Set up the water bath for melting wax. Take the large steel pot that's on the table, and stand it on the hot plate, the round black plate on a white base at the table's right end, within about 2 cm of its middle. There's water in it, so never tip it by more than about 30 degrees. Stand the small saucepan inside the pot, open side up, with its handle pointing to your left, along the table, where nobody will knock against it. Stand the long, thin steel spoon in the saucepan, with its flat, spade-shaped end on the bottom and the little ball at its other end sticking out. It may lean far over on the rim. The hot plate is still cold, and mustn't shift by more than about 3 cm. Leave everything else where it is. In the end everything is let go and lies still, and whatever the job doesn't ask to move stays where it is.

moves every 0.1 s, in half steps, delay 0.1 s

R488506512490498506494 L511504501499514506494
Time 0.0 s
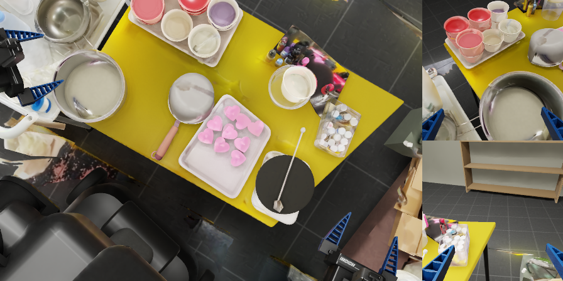C587 R581769218547525585588498452101e504796145 L417772308575558531539499408101e347764237

R475510524480496510494 L522506504498526513494
R458508546467490513486e589462481 L541510507498544521485e484422588
R447514559457488519489e635422450 L550514507499558526488e492394612
R443518559451488518483 L548522506498562532483
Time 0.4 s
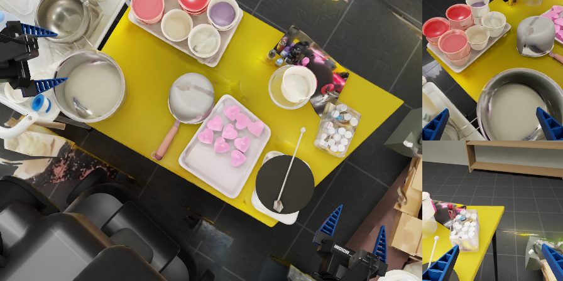C587 R575772224540544580589501454089e516789143 L423774309574566513516502401088e346755249

R444524555447488518488 L547522508500560531489
R447526554447488517484e646310506 L547520508506560529485
R456526550448490515489 L544522506507560530490e563370591
R456528550448492515485 L540524504512560530486e575352574
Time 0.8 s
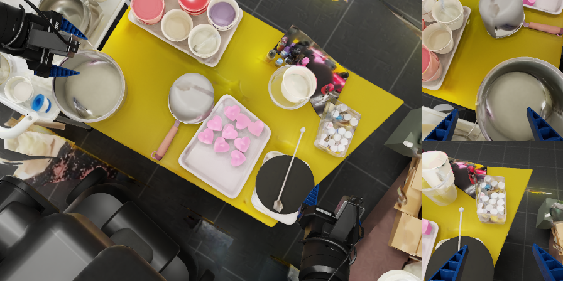C587 R562778235525575561592502461069e545759140 L432778310557581486471504404069e354733272

R454524553450492516489e545352618 L531532504516558532491
R459522553449494513485e518366631 L530532506516558530487
R460522554449496513490 L530530508518558531491
R464516547462496510490 L514530507515542529491
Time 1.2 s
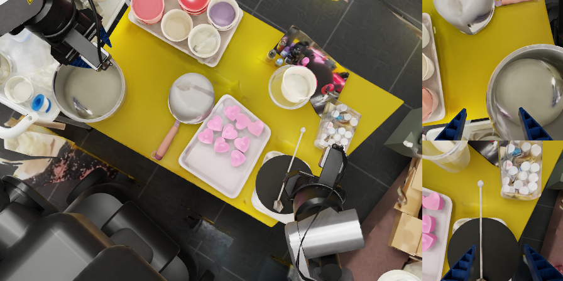C587 R552786245510595530594501465050e553733161 L441783311532592476431505427052e374703283

R475512537471496508494 L513526500510532520495
R489506517485498504500 L508512502505518509500
R498498508 L503504499501506503500
hold
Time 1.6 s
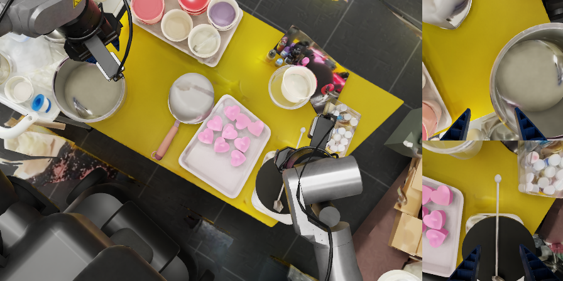C587 R547788250504599513594500467043e549724179 L443786312516596478418501442046e390693285

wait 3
L499498502e500500500
L495494506502498501500e496498498
L488490512503496499500e489496495
L481484515504494500500e482496491
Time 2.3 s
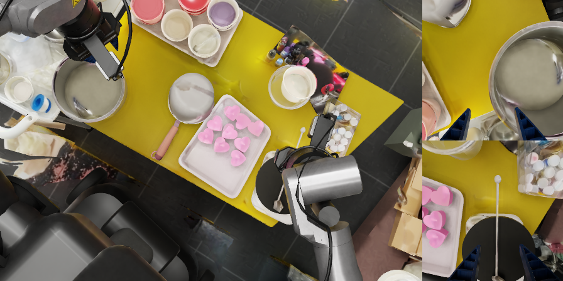C587 R547788251504599513594500467043e549724179 L443786312516596479419501441046e389693285

L477480520505492498500e477496489
L474478521506490496500e471496486
L468478520506488496500e468498484
L468478520504488497500e463502484
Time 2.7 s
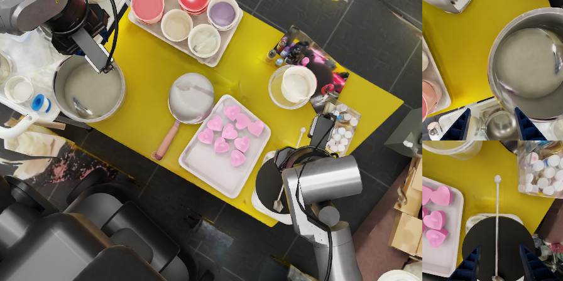C587 R547788251504599513594500467043e549724179 L437782316519597483423504436046e384692282

L469480518503488495500e462508486
L470484516503488495500e460512487
L473490509501488494500e459518489
L479496506499490493500e461522492
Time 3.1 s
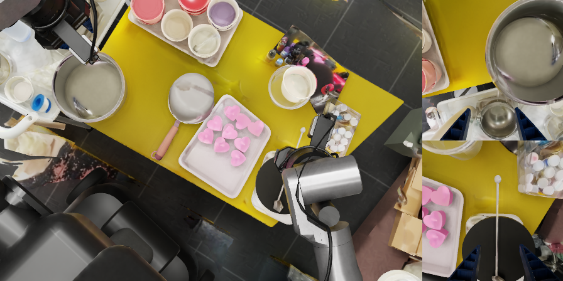C587 R547788251504599513594500467043e549724179 L431779320523596487429507430046e377694280

L484502501497492492500e465528494
L493508497497494492500e470530499
L502512492495496493500e476534504
L509516486494500495500e484536510
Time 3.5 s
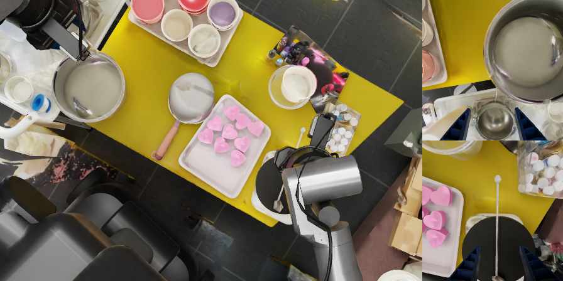C587 R547788251504599513594500467043e549724179 L428780320528595486434509426046e370700279

L515518487494502495500e491536514
L523520485493506497500e498534517
L528518483494508499500e506532521
L531518482496510500500e512526521
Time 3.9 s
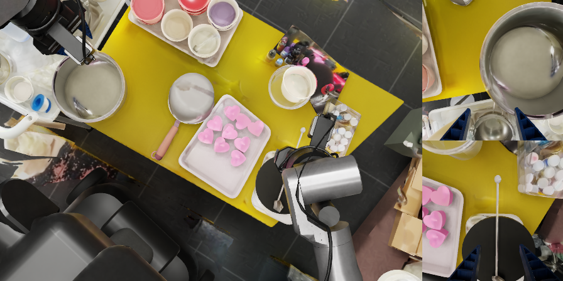C587 R547788251504599513594500467043e549724179 L431784317530594481432507427046e369707282

L532516480497512501500e517520519
L531514482498512504500e522516519
L532510484497512505500e528510520
L531506486500514504500e529506518
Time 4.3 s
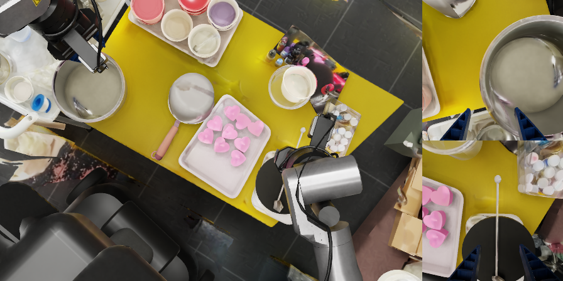C587 R547788251504599513594500467043e549724179 L437788313526594477427504432046e372712286

L527502491504512506500e528502516
L521502493504512506500e527500513
L519500494504510506500e525498512
L515498496504508506500e522496509
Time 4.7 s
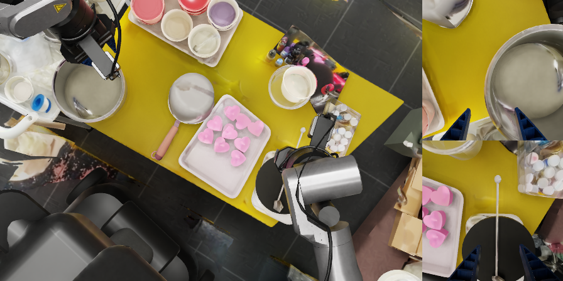C587 R547788251504599513594500467043e549724179 L442789311520595476421502438046e377712289

L512498497504508506500e519496507
L507498499503506504500e513496504
L504498500e508496502
Le504498502
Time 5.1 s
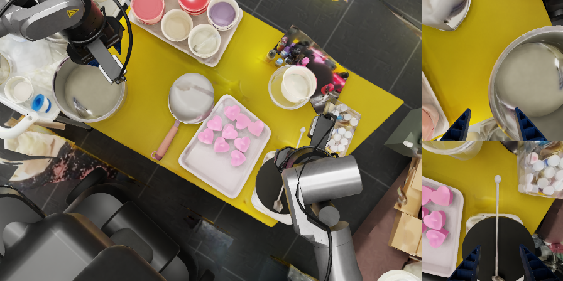C587 R547788251504599513594500467043e549724179 L444789311516596478419500442046e380712290

hold
hold
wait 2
R502514505 L504522495
R504528511500502500500 L507546490
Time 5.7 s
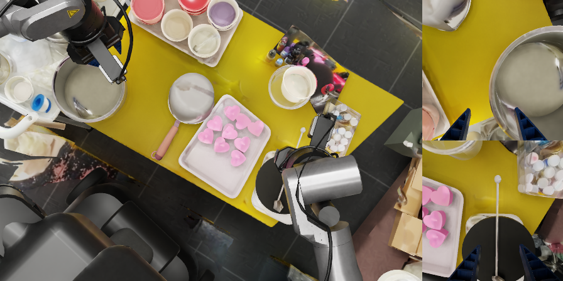C587 R547788251504599513594500467043e549724179 L445789311517596478419501442046e381712291

R506554519498504499487 L507574481499500502492
R507570523498506499487e490510524 L508588479498500504492
R504574520499504502487e490506522 L505578480498500504490
R509564513498504499493 L502560483499500502494
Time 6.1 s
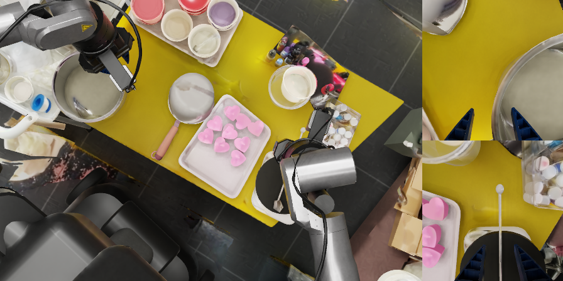C587 R548799255505599513593501464030e548727183 L447803308517596478418501442037e383715292

R506556510498502499494 L500532491499500502464
R502552505 L495514496499500502467
R502534501 L497504501500498500481
R502522501e498494504 L499504502502498501493
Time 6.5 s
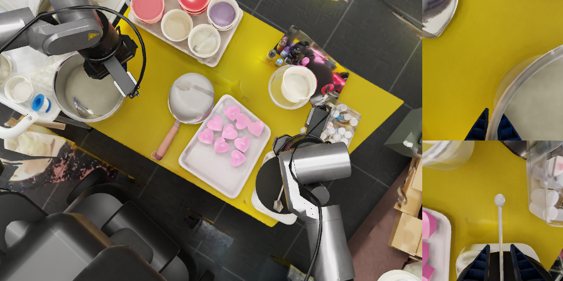C587 R549809257505599513593500463023e546730185 L448808306516596477418500443008e384717293

R502510501500500500477e499486502 L500488500499500502493
R504504500501498498477 L500472500499500502493
R502502501501498498490 L502444501498500504494
L505422503496500505500
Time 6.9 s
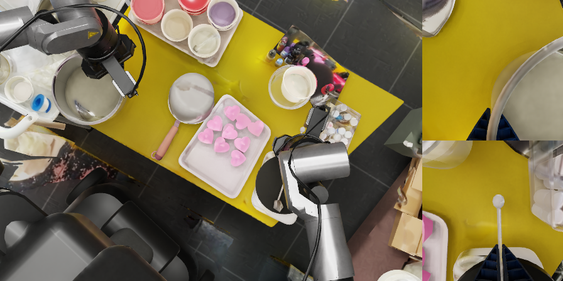C587 R549811257505599513593500463003e546729186 L447805305513596476418497443005e384716293

R500484500 L507410503496498505500
R500466500 L510412503497498505500
R504436502504498500498e503454488 L523424493496494503496
R511418501507496499498e505444480 L537434489496490503496
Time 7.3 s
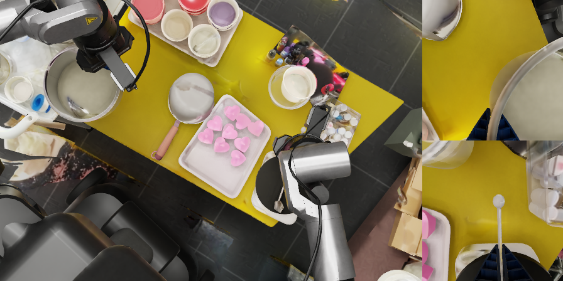C587 R549807257505599513593500463003e546727185 L447790305509596473419491441005e386713293

R534408499518488495498 L561454474497484501496
R545408495528480493498 L579470465500476500496e543476503
R558408490537474493498 L595482455501472498496e552476503
R563408490541470493498 L598488454500470500496
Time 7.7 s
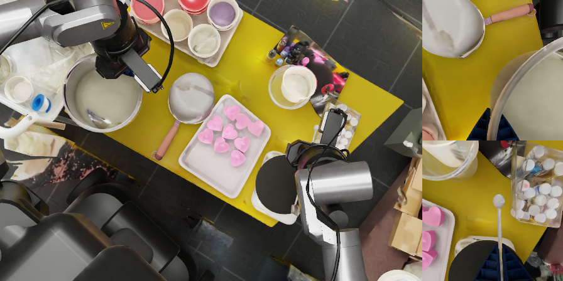C587 R555789257505596528597502474003e550718174 L460783300512596473429489430005e394710294

R569412487541472493498 L603494452501470498496
R567412486539474492498 L603494452501470498496
R555430487532480493498 L601494451501470498496
R543446490524486496498 L604492451500468500496
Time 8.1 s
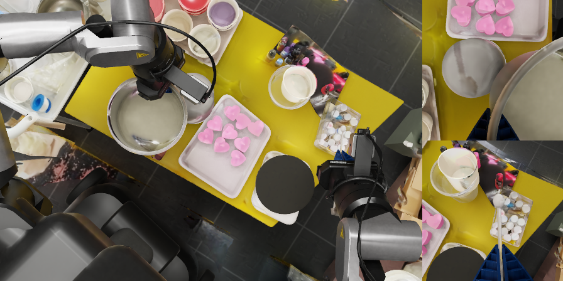C587 R568771255501584554600501496003e553716155 L480783291518596477448489415005e407708295

R523476493512494499498 L603492452500468500496e581480484
R511492496 L605492453501468498496e584478478
L602494454501468498496
L601498451501470498496
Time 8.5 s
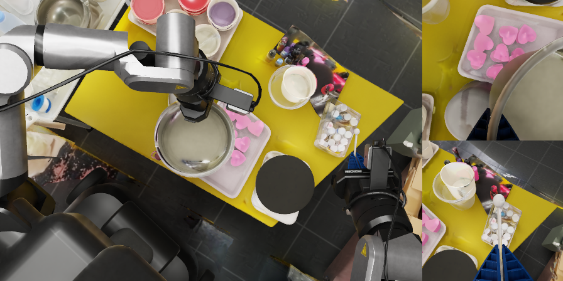C587 R572767254500580560600500500003e553716150 L501783281522596482470489405005e423706292

L598504450501470498496
L595506451501470498496
L592512452501470498496
L591516451502472496496
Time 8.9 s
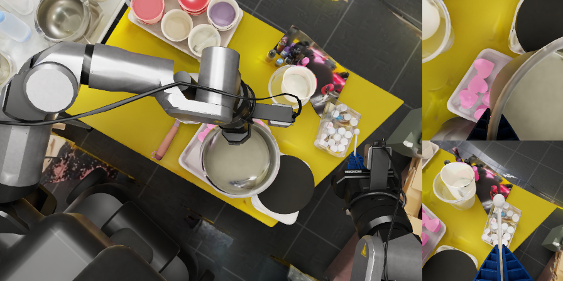C587 R572766254500580560600500500003e553716150 L520786271525596487493489401005e440707285

L589520450501472498496
L589518450501472498496
L573512460502476496496
L554506471502484496496e543524463
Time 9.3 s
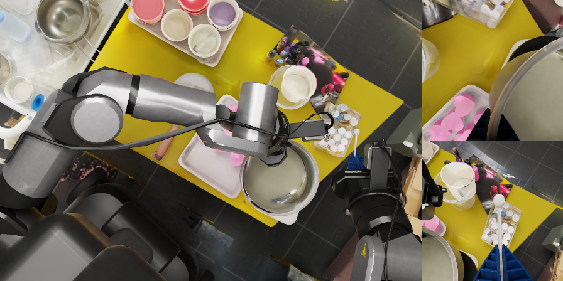C587 R572766254500580560600500501003e553716150 L537792261527596493513489401005e455710275

L529498490501492498496e521518484
L515492492
L505490498
L505490498
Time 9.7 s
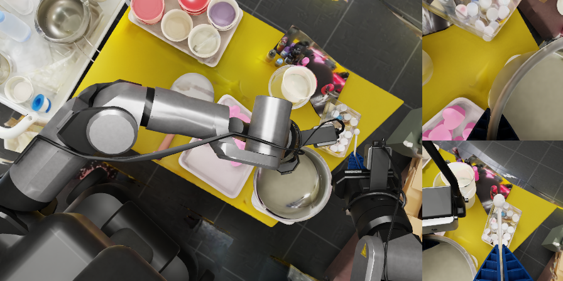C587 R572766254500580560600500501003e553716150 L541793259528596495517490402005e460713271

L505490498
L505490498
L504492500
L503494499
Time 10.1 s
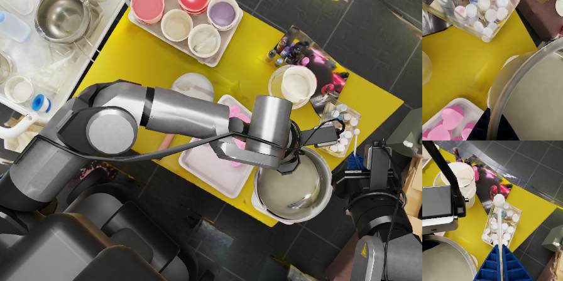C587 R572766254500580560600500501003e553716150 L542792258528596495518490402005e460713271

L503496499
hold
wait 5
L496508498
L491516496
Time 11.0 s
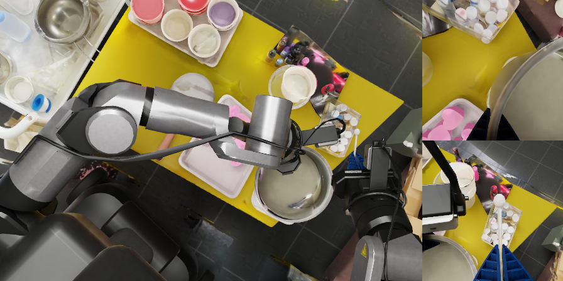C587 R572766254500580560600500501003e553716150 L542792258529596495518489402005e460712271

L486526497
L484532501
L489528504
L493520505
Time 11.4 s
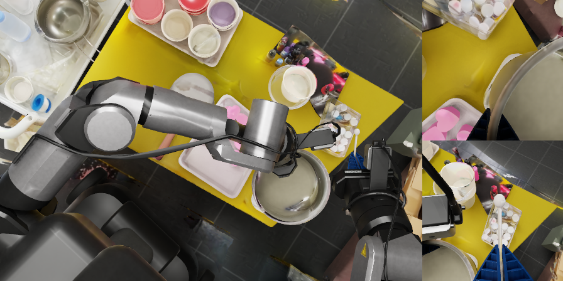C587 R572766254500580560600500501003e553716150 L540795257529595495518489402005e459713272

L496514505502500501528
L496510503502500501528
L494512504501500503520
L491512505
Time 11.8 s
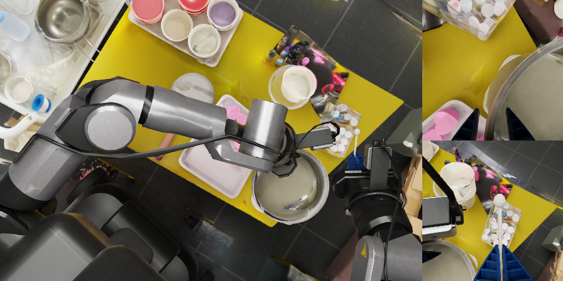C587 R572766254500580560600500501003e553716150 L541796257530595494518489402029e459713272

L484494506
L478474505
L472440507e474474516
L465422508e468468520
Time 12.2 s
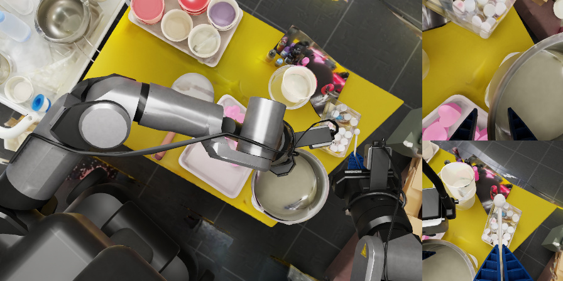C587 R572766254500580560600500501003e553716150 L539791257530595494518488402031e456710274

L448424524510518494500
L429434537519532489500
L406448552526544484507
L397452557528554478507
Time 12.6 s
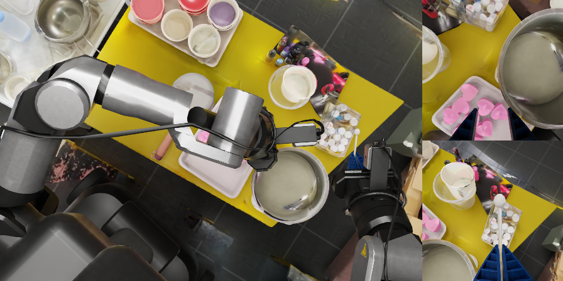C587 R572766254500580560600500501003e553716150 L528775262536593497502496400033e442702281

R486500502 L392460563531556477508e343504562
R474498503 L392462563529554476505e335520547
R448498506 L390468562529552476506
R434496508 L391468565530550475500
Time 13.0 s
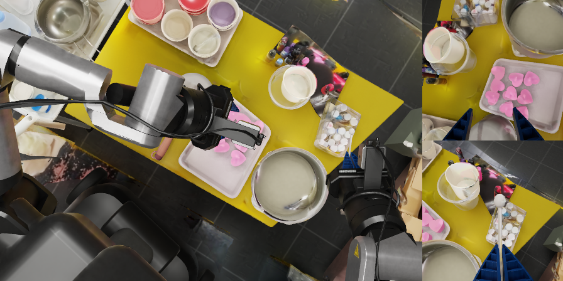C587 R568766254500580561600500500003e552716150 L508763274553585499464521409042e411701291

R422498509 L394474562527548476506
R455498505 L433492541515526487500
R454498504 L439496539513522491500
R472498502 L450498525513524491500
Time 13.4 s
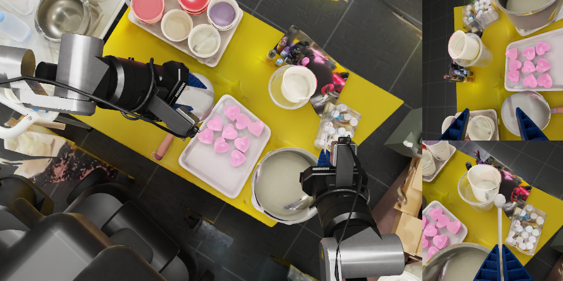C587 R556766256500580560600500500003e552714149 L492756284565576495444543429049e382704288

R451498505 L441498540512522488500
R470498503 L449500527512524490500
R451498505 L441498540512522490500
R470498503 L447500532513522491500
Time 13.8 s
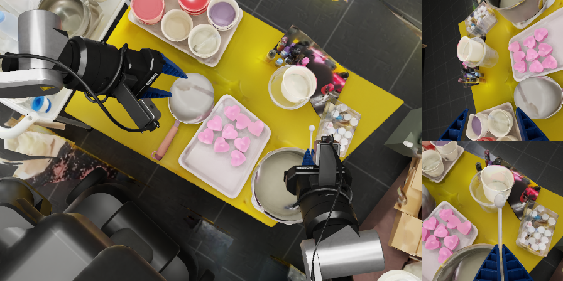C587 R549766256500580561600500500003e552713150 L483752290572569490438557446049e370705281

R467498504e503506508 L438500541514522489505
R488500503e502508505 L445502531512522490505
R476502504 L435498542512524488500
R486502502 L446500529512524490500
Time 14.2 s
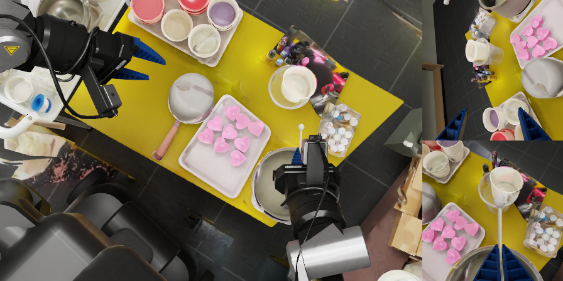C587 R544765257500580561600500500003e552713151 L472749297576563485436569466053e362706275

R490500502 L449498531510520489500
L450498525510524489500
L465504521504512495500
L486510506
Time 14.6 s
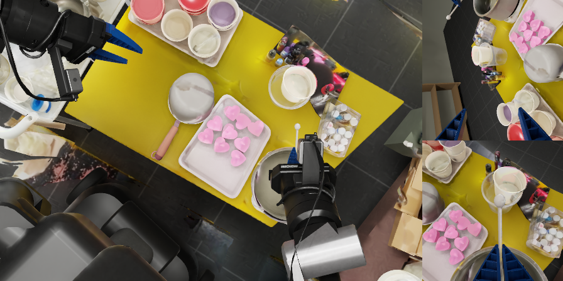C587 R542766257500580561600500501003e552713151 L463746304579557478439578482053e359707273

L495514496
L495514496
L495514496
L495514496
L497512496
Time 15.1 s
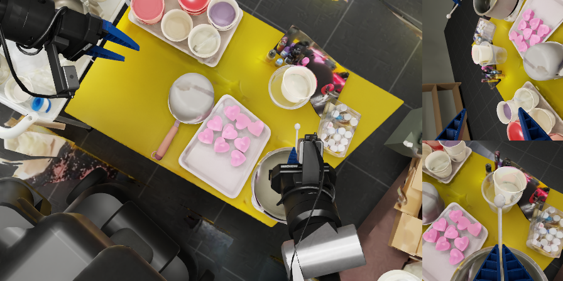C587 R542766257500580560600500501003e552713151 L462746304579557478439578483053e359707273

L497508496
L499506497
L498502499
hold
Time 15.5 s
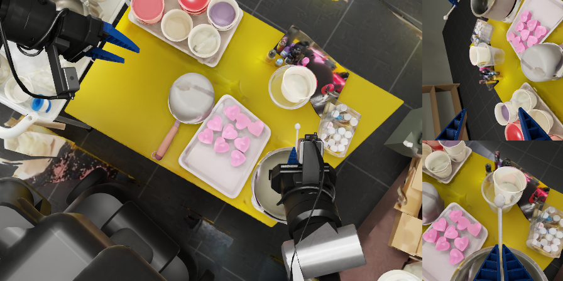C587 R542766257500580561600500501003e552713151 L462747303579557477439577483053e359707273

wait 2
R498512499
R499526497
R495552493
R495568491
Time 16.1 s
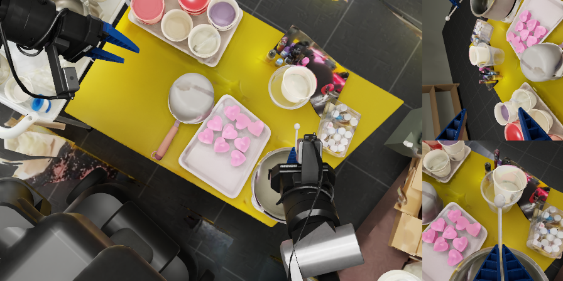C587 R542769257500579561600500500003e552714151 L462747303578558477439577483053e359707273

R494574490
R494572490
R493558492
R494544490
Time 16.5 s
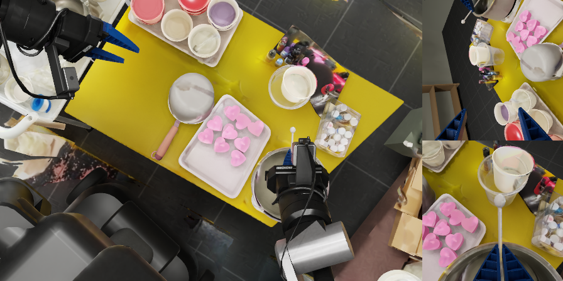C587 R542782256500579561600499500003e553719150 L462747303578558477438577483053e359707273

R496528494e502522496
R495520496e502520496
R496512498501498503514
R496506498500498500513
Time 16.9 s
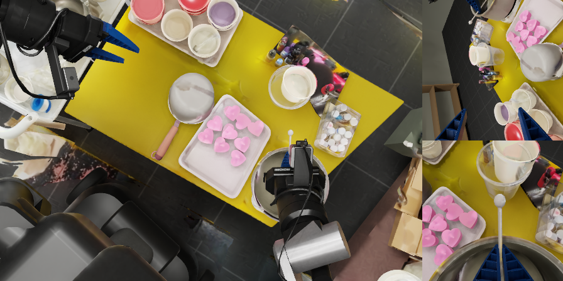C587 R542787255500580561600500501004e554722150 L462747303578558477438577483053e359707273

R498502499500500500509
R498502499
R496488489
R497474479
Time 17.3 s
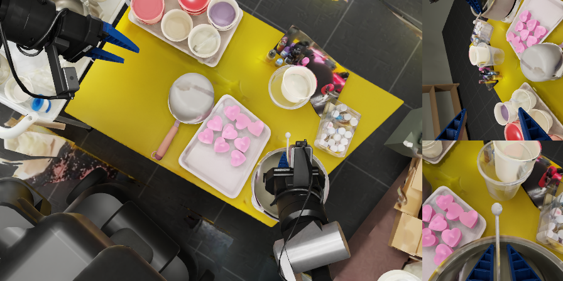C587 R541787255500579561600500501014e553722149 L462747303578558477438577483053e359707273

R500450464500498500500
R497436456499496497500
R483444472495478493505
R464458487489460490505
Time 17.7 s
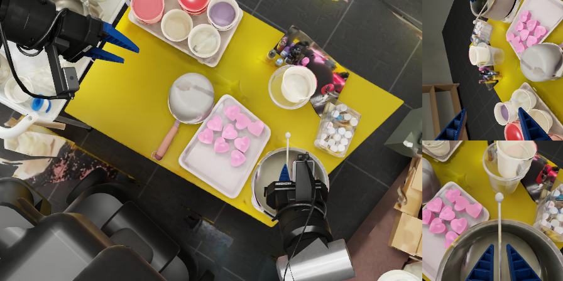C587 R540778248497581559600499505015e552718144 L462747303578558477438577483053e359707273

R449476509486444489509
R440486522482432487506
R433492528480428486509
R432490529480428486506e492510616
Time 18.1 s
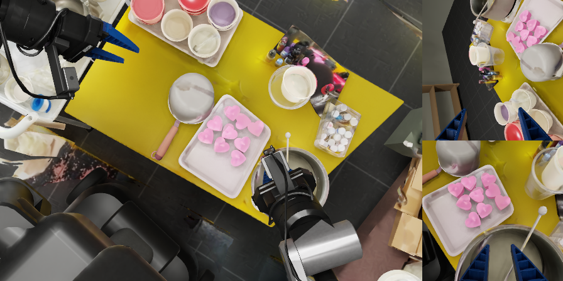C587 R530775248483588544588494547025e552717155 L462747303578558477438577483053e359707273

R430494530483426485509e481504617
R427498531485426486507
R427506527487428485509
R426510529489426486506
